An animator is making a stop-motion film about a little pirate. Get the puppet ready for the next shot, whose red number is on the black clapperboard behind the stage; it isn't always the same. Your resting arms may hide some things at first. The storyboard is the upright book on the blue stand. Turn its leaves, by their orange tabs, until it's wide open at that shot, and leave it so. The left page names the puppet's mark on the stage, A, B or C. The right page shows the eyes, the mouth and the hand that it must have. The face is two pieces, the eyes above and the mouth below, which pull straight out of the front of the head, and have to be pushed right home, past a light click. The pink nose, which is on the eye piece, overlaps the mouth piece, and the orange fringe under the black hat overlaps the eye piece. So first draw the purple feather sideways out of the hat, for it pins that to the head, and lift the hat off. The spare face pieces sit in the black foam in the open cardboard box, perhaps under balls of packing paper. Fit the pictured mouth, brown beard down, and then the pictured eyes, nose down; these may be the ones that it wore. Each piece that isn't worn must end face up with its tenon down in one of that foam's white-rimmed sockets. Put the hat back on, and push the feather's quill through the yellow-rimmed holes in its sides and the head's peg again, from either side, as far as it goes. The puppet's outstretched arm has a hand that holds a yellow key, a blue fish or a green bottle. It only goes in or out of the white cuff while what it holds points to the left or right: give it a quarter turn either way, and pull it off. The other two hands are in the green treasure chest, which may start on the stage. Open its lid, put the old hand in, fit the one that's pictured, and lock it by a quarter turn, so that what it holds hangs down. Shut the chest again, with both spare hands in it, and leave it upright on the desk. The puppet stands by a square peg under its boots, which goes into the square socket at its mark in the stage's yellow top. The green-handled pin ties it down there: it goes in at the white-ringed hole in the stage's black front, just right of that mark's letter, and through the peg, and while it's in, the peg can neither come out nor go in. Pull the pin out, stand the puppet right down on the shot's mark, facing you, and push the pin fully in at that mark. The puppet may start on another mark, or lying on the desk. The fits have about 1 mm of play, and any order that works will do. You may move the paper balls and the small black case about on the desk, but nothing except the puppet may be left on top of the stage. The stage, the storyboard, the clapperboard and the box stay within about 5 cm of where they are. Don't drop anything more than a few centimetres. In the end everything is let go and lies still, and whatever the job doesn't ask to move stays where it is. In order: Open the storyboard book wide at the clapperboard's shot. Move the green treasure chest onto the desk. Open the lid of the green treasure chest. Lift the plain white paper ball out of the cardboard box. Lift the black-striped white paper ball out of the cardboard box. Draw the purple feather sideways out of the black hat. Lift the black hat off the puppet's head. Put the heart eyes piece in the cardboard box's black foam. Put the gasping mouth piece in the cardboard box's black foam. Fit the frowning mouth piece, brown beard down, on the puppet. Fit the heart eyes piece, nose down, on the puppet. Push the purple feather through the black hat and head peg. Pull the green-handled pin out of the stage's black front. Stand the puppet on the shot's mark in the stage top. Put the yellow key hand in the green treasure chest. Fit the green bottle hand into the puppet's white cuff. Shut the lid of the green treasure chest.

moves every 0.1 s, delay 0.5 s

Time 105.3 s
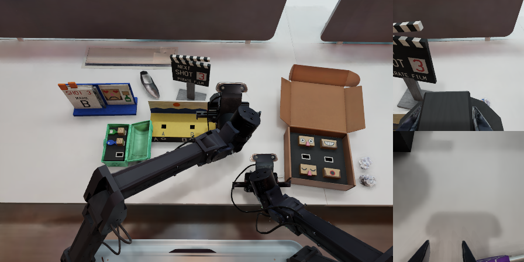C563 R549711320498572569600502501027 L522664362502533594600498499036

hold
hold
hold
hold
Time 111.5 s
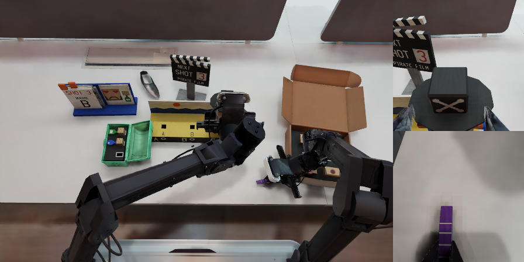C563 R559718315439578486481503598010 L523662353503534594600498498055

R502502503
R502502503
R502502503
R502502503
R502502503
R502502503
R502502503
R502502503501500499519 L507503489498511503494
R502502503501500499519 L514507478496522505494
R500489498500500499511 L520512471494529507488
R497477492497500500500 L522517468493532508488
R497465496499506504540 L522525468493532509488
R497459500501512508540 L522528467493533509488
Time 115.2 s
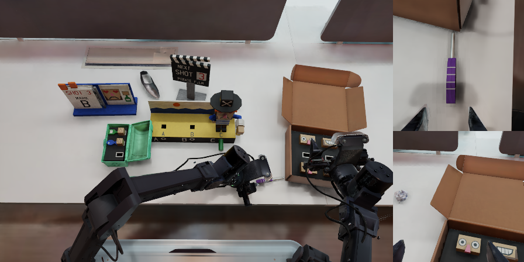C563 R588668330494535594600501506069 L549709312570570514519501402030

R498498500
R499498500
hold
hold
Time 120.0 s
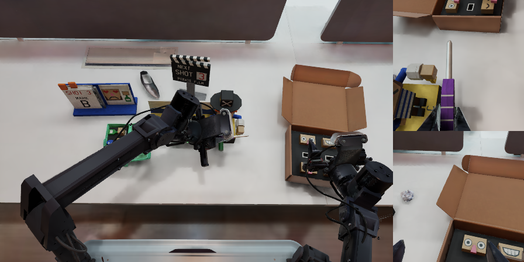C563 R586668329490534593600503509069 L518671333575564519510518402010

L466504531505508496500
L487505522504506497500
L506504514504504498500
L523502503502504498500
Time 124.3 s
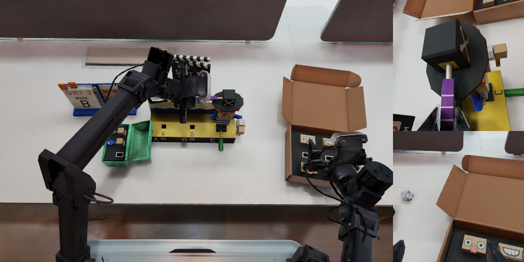C563 R586668329490534593600503509069 L509666360579558520500533406010

L503503496500503499500
L504502496
L504502495
L504503495
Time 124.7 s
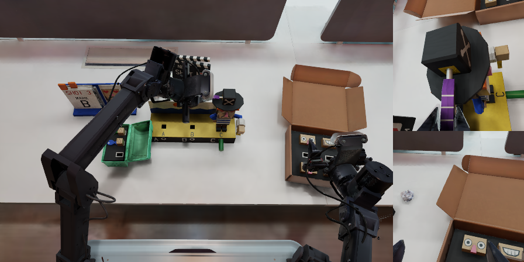C563 R586668329490534593600503509069 L511666361578559521501533405010

L504502496
L504502496
L503502496
L503502496
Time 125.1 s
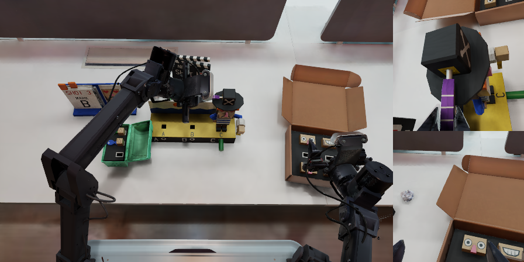C563 R586668329490534593600503509069 L511666361579558520500533406010

L503502496
L503501496
L503502496
L503502496
L503502497
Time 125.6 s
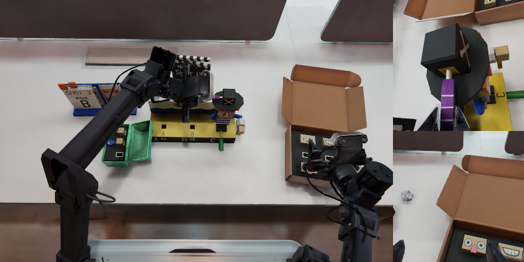C563 R586668329490534593600503509069 L511666361579558520500533406010

L503502496
L503502496
L503502497
L503501497
L505501496
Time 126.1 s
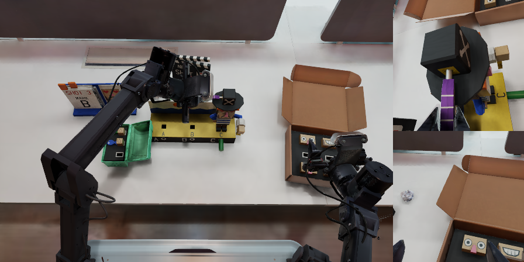C563 R586668329490534593600503509069 L511666361579558521500534406010

L508500496498501498500
L510500496498501498500
L512499495498502498500
L512499495499502498500
L511499495499502498500
L507500496
L503500496
L499501497
L496503497
L497502497
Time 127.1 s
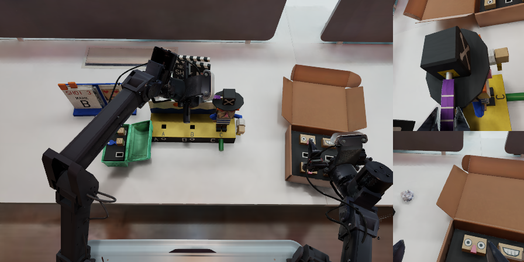C563 R586668329490534593600503509069 L512666361579558520500533406010

L497502497
L497502498
L497502499
L497502499
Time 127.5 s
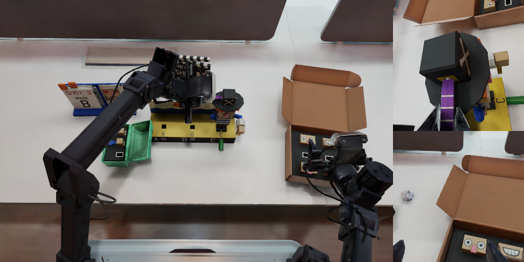C563 R586668329490534593600503509069 L513666361580557520500533406010

L497502499
L497502499
L497502500
L498502500
L498502500
L498502500
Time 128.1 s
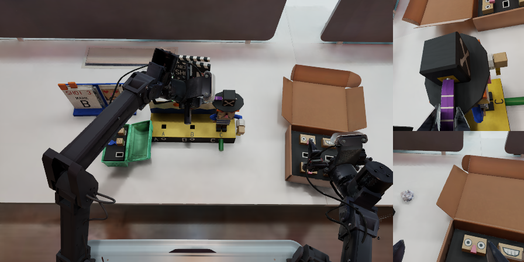C563 R586668329490534593600503509069 L513666360581556519499533406010

L498502500
L498502500
L499501501
L499502501
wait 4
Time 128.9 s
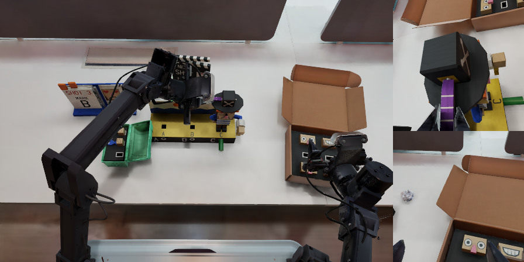C563 R586668329490534593600503509069 L512666359581556518499532405010

hold
L499501501500499500515
L500501501500499500515
L500497502501500499510
L501496501
L501497500
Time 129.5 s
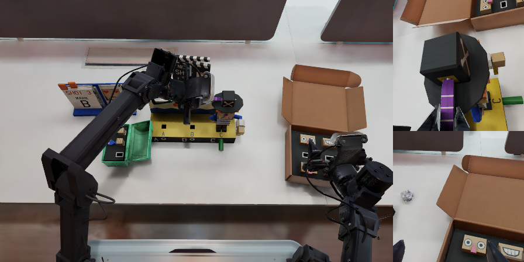C563 R586668329490534593600503509069 L512666359581556518499532405010

L501497501
L501497501
L491487500502499499500
L481478499503498499500
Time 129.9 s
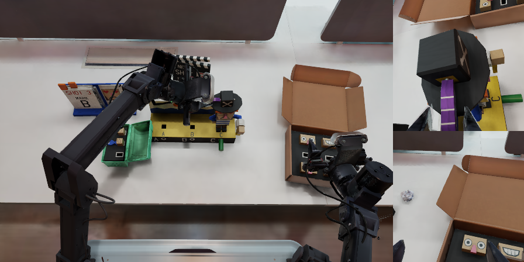C563 R586668329490534593600503509069 L512667359580557518499531405023

L484485496503493497511
L491494495503487495510
L501501494503485494506
L503501494502485493500
L507507490501479490500
L512520481498474488500
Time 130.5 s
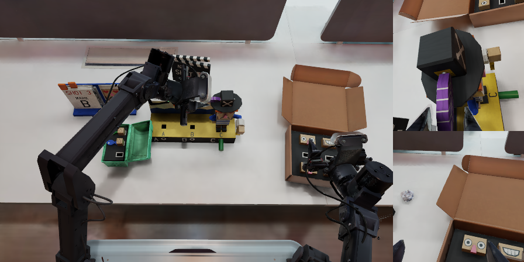C563 R586668329490534593600503509069 L508666358580558519501531405025

L516530474496472487500
L519540466492474487500
L522551460488477489500
L525563455485480491500
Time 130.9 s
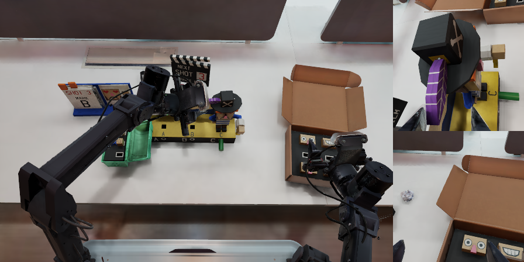C563 R586668329490534593600503509069 L507668355577553536521533408034

L528574450483483492500
L533581446482486494500
L511538477496470489500
L504513494503462483500
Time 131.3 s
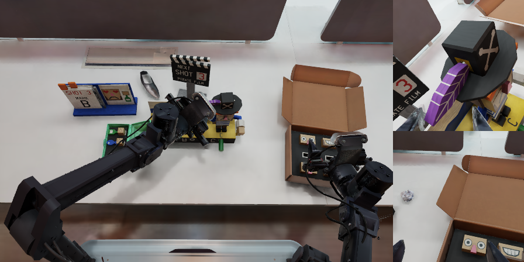C563 R586668329490534593600503509069 L508669355559531574567533433036

L505518489503463485500
L504525486502464487500
L501522501501472489500
L500519516501481490500
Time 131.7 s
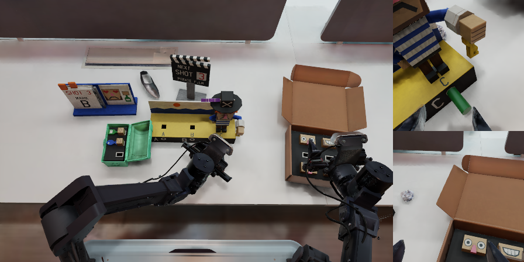C563 R586668329490534593600503509069 L519696336547545576578519441035

L498507518501489493500
L497498510502494496500
L498494504502497498500
L499494503502498498500
